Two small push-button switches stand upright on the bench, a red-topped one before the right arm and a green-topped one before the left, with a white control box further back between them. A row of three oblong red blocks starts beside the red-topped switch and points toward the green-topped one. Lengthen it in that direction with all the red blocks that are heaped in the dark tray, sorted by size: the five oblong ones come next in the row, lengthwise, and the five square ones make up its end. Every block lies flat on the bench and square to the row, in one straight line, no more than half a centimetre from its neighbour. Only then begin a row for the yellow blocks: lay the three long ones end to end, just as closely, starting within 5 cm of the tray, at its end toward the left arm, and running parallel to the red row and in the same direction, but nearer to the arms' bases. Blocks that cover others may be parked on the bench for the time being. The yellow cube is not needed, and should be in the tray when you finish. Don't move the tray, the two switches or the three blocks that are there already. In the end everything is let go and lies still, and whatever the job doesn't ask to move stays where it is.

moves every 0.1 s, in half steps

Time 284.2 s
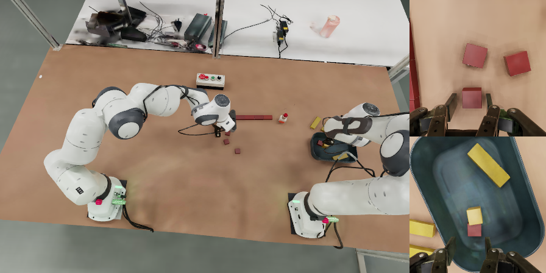C567 R673778370502600503454503411048e643627294 L521794387500600500501500400047e425665348

R500526491508502497500
R500524491508500497500
R500524491508500497500
R499526493508500497500
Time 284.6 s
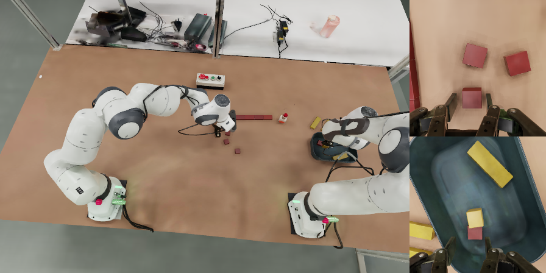C567 R674780370503600506453507412048e643627297 L521794387500600500501500400047e425665348

R499524493506500496500
R496526494506500496500
R495526496506500496500
R493524497506500496500
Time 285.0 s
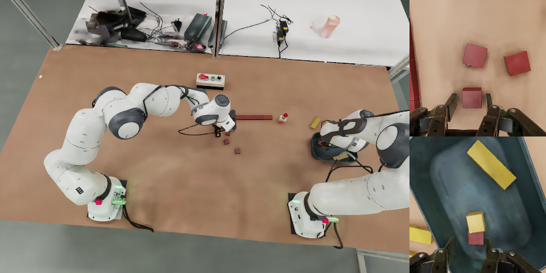C567 R675783370504600508453509412048e643628300 L521794387500600500501500400047e425665348

R490524498506500496500
R488524497
R488522497
R488524497
